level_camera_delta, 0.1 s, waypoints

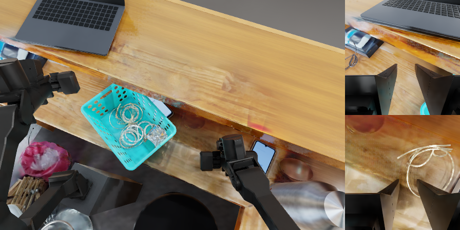R 183 752 121, -1 91 41, 100 0 2, 31. L -372 558 333, -10 61 79, 99 -2 14, 31. Camera 779, 0 94 35, 100 0 0

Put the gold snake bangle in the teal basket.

R500509502499500500501 L500500500500500500501
